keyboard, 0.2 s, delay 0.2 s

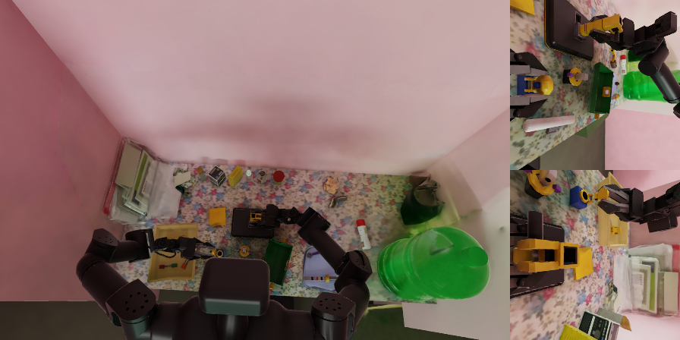R 0 1323 334, -86 50 6, 6 -1 100, 24. L -184 1322 193, 91 40 -8, -8 -1 -100, 26. Camera 1399, 0 92 40, 100 -1 0

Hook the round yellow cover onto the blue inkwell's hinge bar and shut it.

R> a1 f2 x24 L> x26
